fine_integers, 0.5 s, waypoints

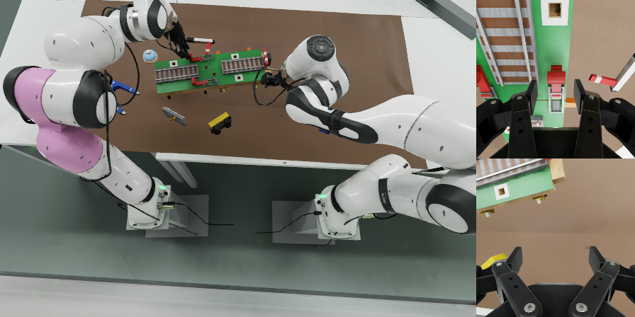R 354 -105 194, 29 18 -94, 0 -98 -18, 82. L 537 256 133, 5 -26 -96, 98 22 0, 46. Camera -195 18 1042, 30 1 -95, 5 -100 1
35427,-10485,19400,-29263,411,-4333,8162,53705,25551,13295,18295,22840,-2500,4576

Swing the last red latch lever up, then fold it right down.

35433,-10479,19402,-29281,408,-4316,8215,53975,24837,10583,18292,22818,-2407,4558
